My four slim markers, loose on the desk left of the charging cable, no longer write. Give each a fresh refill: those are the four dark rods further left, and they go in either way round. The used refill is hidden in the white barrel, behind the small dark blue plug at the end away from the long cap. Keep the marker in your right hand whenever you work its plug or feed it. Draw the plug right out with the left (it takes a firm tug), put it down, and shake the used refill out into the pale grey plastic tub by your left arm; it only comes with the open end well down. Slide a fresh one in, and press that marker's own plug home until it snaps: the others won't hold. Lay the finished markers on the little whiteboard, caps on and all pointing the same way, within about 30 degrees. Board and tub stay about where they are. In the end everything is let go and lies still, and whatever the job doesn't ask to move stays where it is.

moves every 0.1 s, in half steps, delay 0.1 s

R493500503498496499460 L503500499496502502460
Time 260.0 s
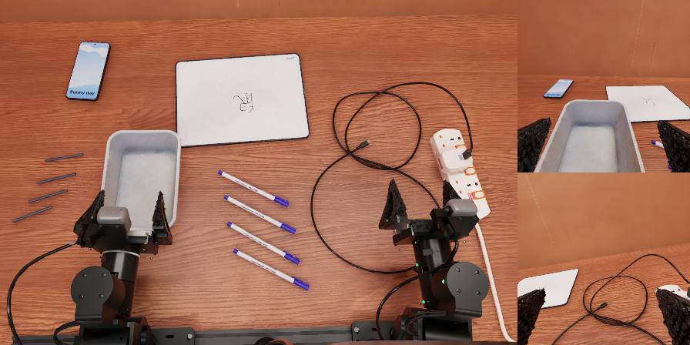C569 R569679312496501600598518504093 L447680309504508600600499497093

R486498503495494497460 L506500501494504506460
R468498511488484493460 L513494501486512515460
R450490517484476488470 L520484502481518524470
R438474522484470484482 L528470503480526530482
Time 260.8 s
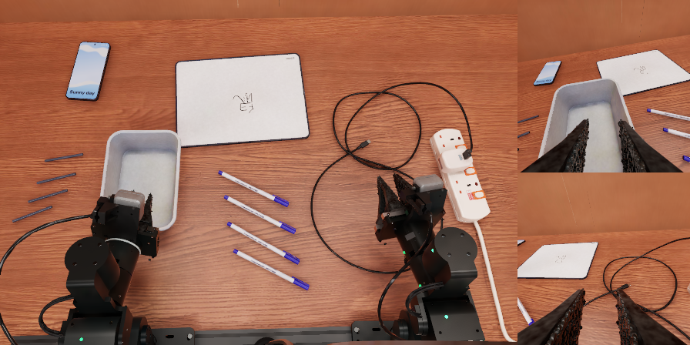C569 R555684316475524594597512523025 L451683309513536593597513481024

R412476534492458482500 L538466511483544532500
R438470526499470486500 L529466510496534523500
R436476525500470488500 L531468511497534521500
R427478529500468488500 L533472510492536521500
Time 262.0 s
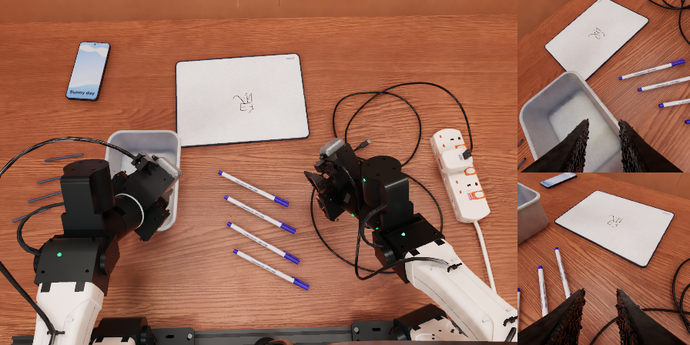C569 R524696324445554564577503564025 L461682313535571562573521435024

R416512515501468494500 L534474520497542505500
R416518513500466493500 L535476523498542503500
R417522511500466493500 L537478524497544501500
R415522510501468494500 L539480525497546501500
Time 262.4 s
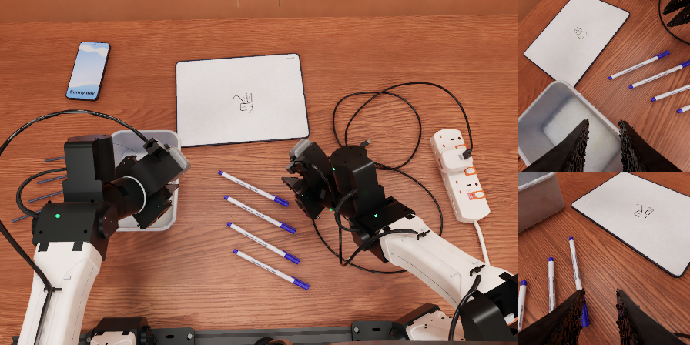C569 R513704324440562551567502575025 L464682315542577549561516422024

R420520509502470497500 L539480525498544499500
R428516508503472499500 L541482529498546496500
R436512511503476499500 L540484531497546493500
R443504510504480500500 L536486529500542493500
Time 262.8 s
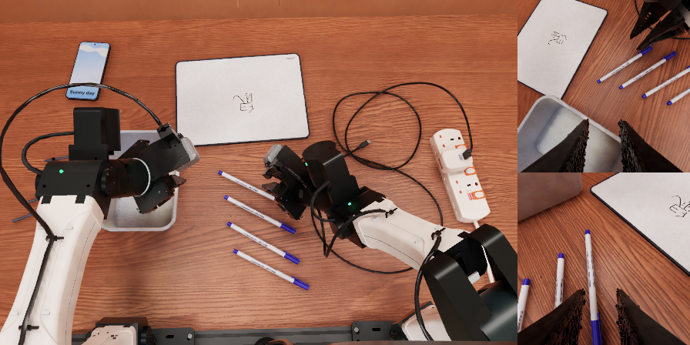C569 R504712324438567541556502583025 L467683318549581533546508411024

R453496509505484503500 L536488529502540489500
R462490510505486503500 L536486526503538488500
R465488512504488505500 L535488528504536486500
R468486511504490505500 L532486521505530487500
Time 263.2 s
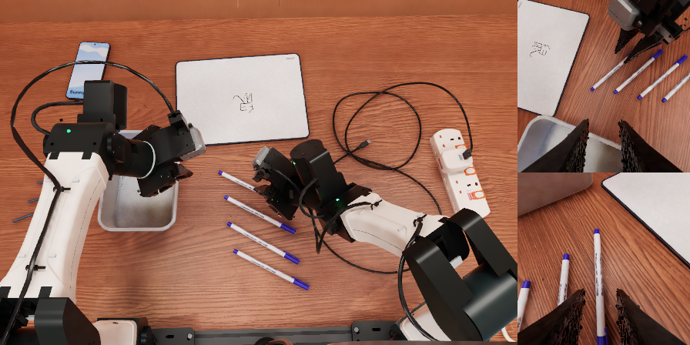C569 R500714323437568537551502586025 L471684321555581519531502405024

R472486509504492505500 L530486520505526487500
R474486508504494505500 L528486519504526489500
R475484511504494505500 L527488521503524488500
R477484512504494505500 L526490518504522489500
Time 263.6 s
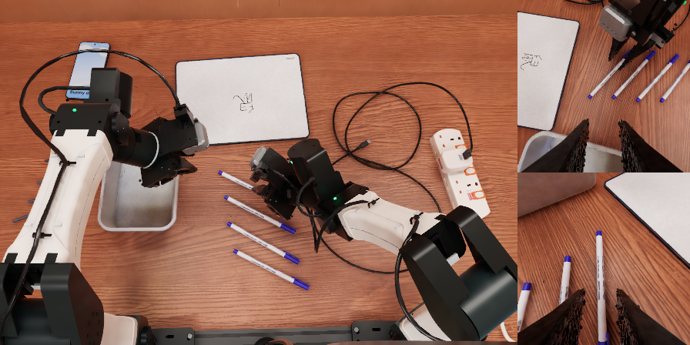C569 R499715323436568536550502587025 L473685323559580511521498402024

R477484512504494505500 L523488516504520489500
R482486508504496505500 L524488514504518489500
R489492503 L521488515506514490500
R495498501 L519488511505510491500
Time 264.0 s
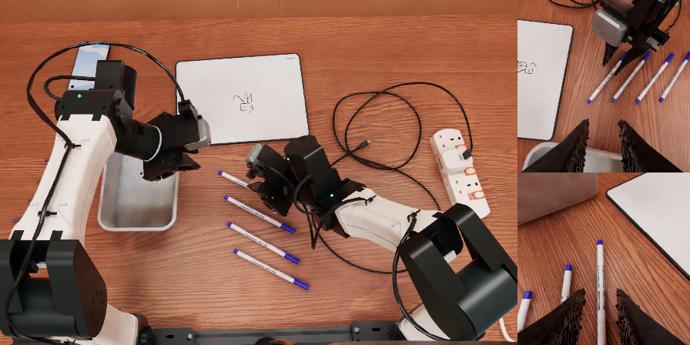C569 R497713324434567536549501587025 L474685325561579506514497401024

L515486509505508491500
L515484509505508491500
L515486509505506491500
L514488508505506491500
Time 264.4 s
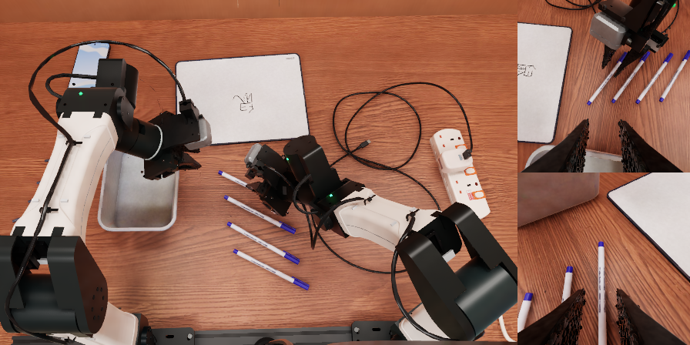C569 R497713325434566535548501588025 L475685325562579505512497401024

L513490505504504493500
L510494503
L505496503
hold
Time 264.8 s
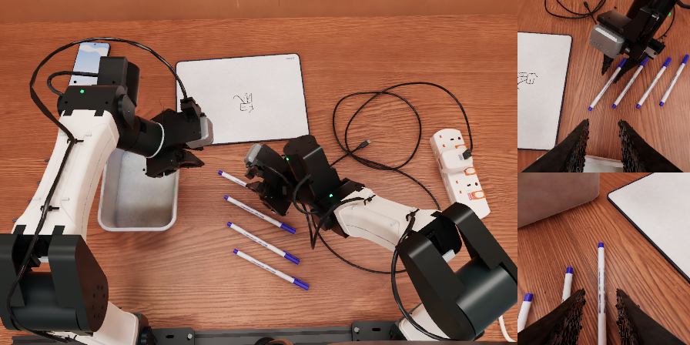C569 R497713325434566536548501588025 L476684326564577505510498401024

hold
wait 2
R493508503500498500500
R484518507
R479532508
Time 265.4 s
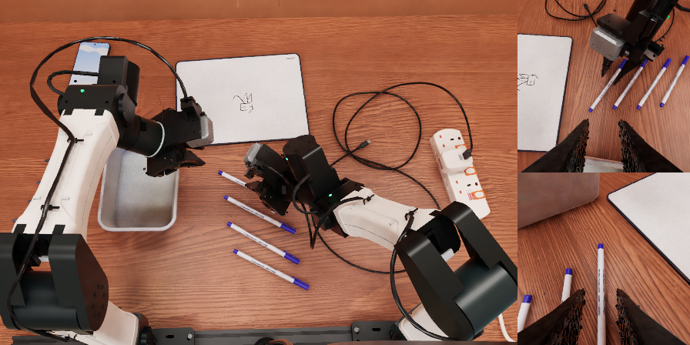C569 R496713325433565536548501588025 L476684326564576505510498401024

R482538508497498498500
R487536506
R492526505
R496520502
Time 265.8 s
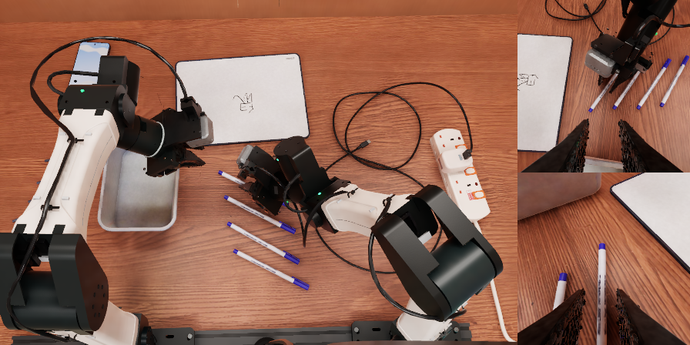C569 R493719326433566534546501589025 L476684326564576505510498401024

R499518502
R502522501
R503522499
R505524499
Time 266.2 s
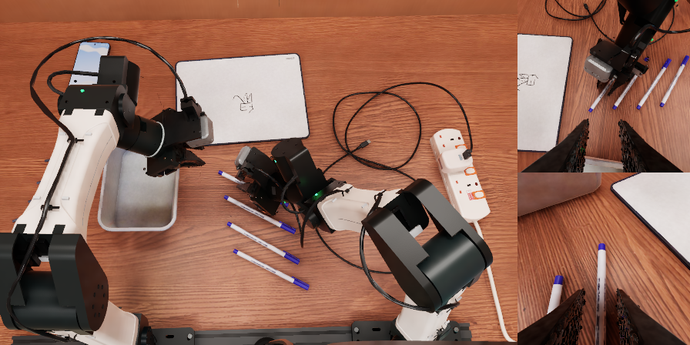C569 R492721327433565534546501589025 L476684326564576505510498401024

R507526497
R508524495
R509520493
R510514492
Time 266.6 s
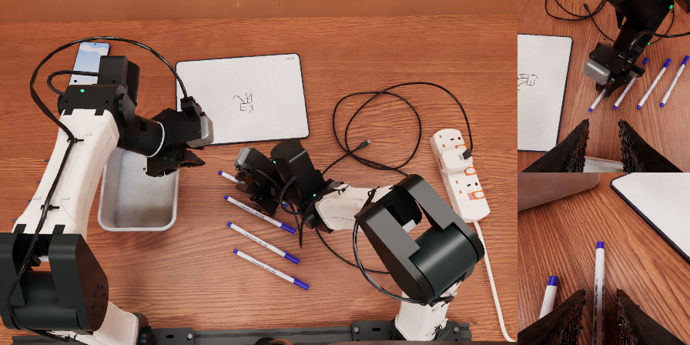C569 R491723328432565535546500589025 L476684326564576505510498401024

R509512493
R509512493
R509512493
R509512493
R509512493
R509512493
R507508497
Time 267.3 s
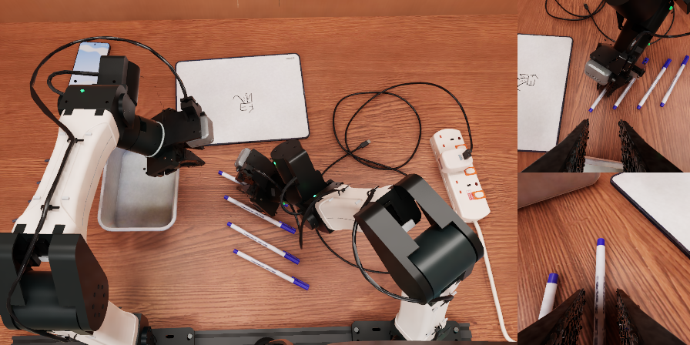C569 R492724327433566534546501589025 L476684326564576505510498401024

R504504498
hold
hold
R502502501501500498475
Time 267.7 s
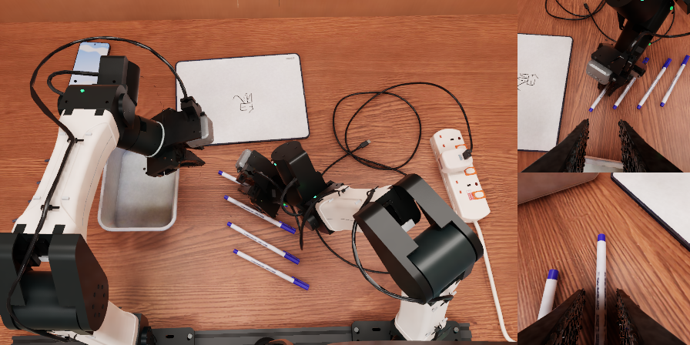C569 R492725327433566534546501589025 L476684326564576505510498401024

R503502499501500498475
R501502498500498500493
R501502498500498500493
R501502498500498500493
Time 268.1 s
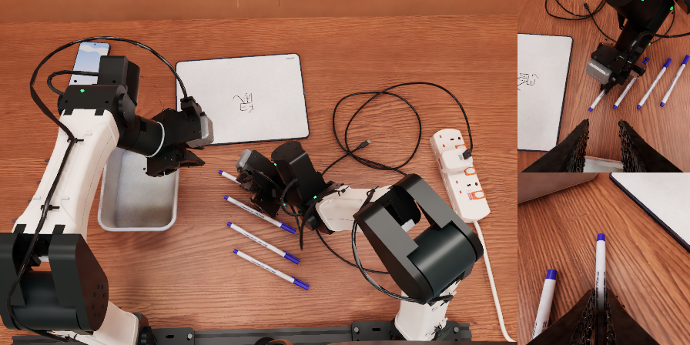C569 R492725327433566534547501588008 L476684326564576505510498401024

R496488502503498502493
R493476508505498503493
R491448515515498509493
R486420524527496514493
R490404524541492510493
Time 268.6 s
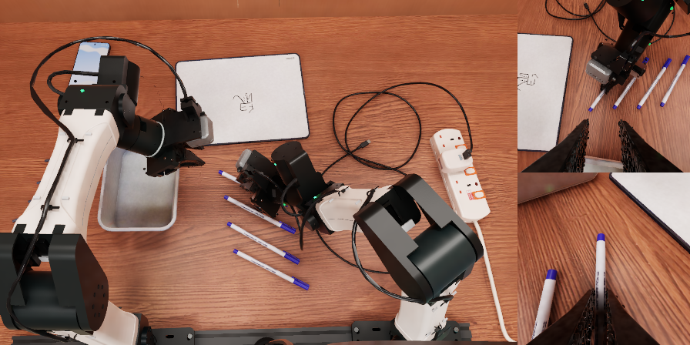C569 R492724327433565535547500588008 L476684326564576505510498401024

R496398526552488503493
R506412517556486496493
R512424514557486490493
R517432510558486488493
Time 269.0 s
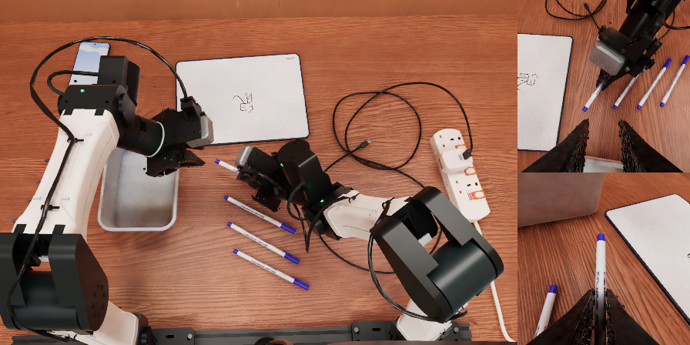C569 R492714329430556544542482589008 L476684326564576505510498401024

R517430510560486489493
R518432509560486489493
R520434510558486488493
R521434508559486486493
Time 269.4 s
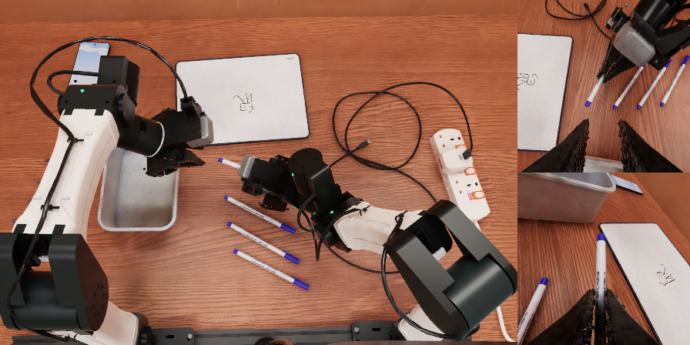C569 R494708329429548552533457584008 L476684326564576505510498401024

R522434511559486486493
R523434512559486486493
R524434510558488488493
R524436507558486488493
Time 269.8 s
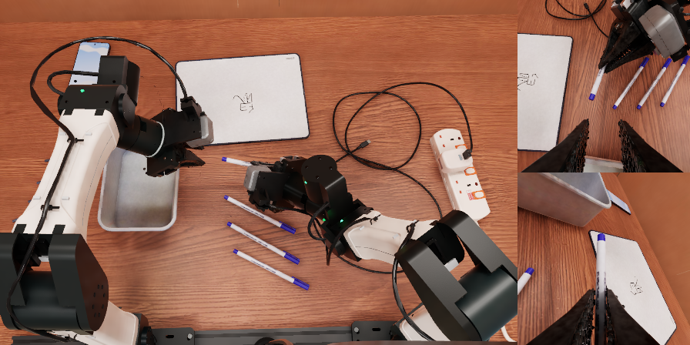C569 R497702329427538557523435572008 L476684326564576505510498401024

R523436504558484488493
R521436501558484488493
R520436498558482488493
R518436497558482488493
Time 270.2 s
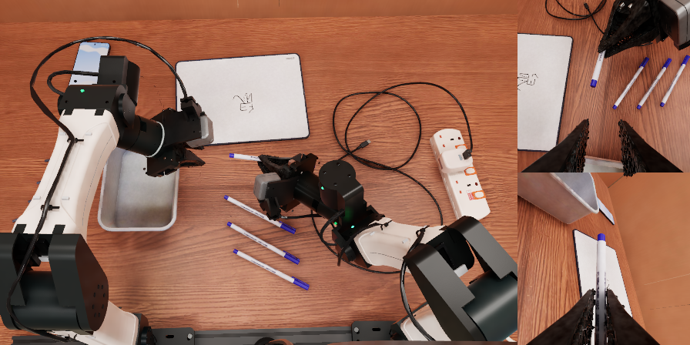C569 R501696329426527561514417554008 L476684326564576505510498401024

R518438497558482485493
R515438495557482487493 L510498499
R516438493557482487493 L519494500
R511448493546484490493 L528492500
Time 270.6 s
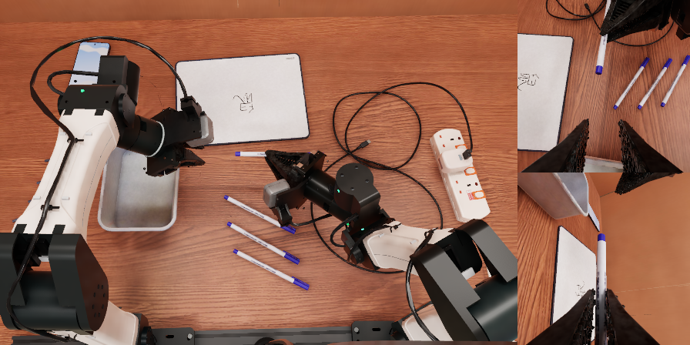C569 R505690329423516561505405532008 L477684326564576505510498401024

R509456493535488493493 L531490500499502502500
R503460495528490496493 L528488500
R504460498524492498493 L523488504
R504462498521494501493 L521490503
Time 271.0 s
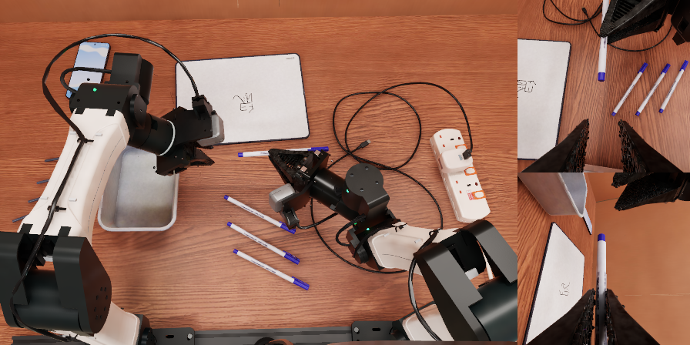C569 R506688329420512559499402518008 L481683326564577504509498400024

R505466499518496501493 L516490505
R505466499516496500493 L517492503
R507468500516496500493 L517490503
R504466500515496502493 L515492502
